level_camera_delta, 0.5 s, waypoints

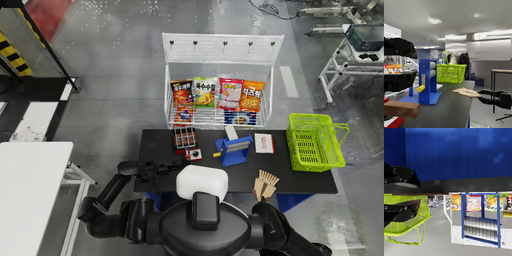R 401 1320 339, 15 1 99, 0 -100 1, 27. L -25 1123 479, 97 0 23, 0 100 0, 24. Camera 1322, -1 85 53, 100 1 0

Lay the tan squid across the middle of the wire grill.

R501499507501500499473 L500500500500500500501
